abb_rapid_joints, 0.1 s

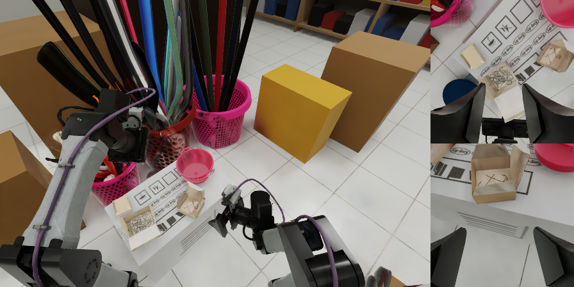R joints 15 86 15 47 -45 -15, 266 -33 56, 44 85 -30, 88 -48 -6, 87. L joints -2 85 102 -74 -4 0, 317 222 287, 54 6 -84, 1 -100 -6, 46. Camera -96 -39 796, 69 3 -72, 3 -100 0
T_ROB_R: MoveAbsJ [14.6,85.9,14.7,46.7,-45.1,-14.6], vmax, fine, tool0;
T_ROB_R: g_MoveTo 87.0;
T_ROB_L: MoveAbsJ [-2.1,85.0,101.6,-73.9,-4.3,-0.2], vmax, fine, tool0;
T_ROB_L: g_MoveTo 46.4;

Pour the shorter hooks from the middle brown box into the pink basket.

T_ROB_R: MoveAbsJ [16.3,95.2,14.4,63.0,-48.4,-14.0], vmax, fine, tool0;
T_ROB_L: MoveAbsJ [8.4,84.0,109.0,-86.4,5.5,9.2], vmax, fine, tool0;
T_ROB_L: g_MoveTo 47.6;
